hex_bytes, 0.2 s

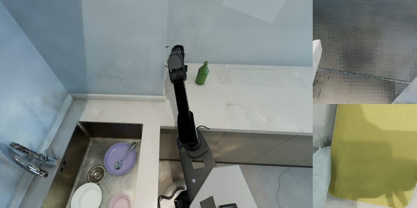R 174 741 839, 14 91 38, 95 -1 -32, 79. L 99 618 -379, -93 35 -13, -12 3 99, 101. Camera 964, 0 80 60, 100 0 0

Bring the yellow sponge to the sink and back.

80580A80E7F28067FF9F1800800800800800800000
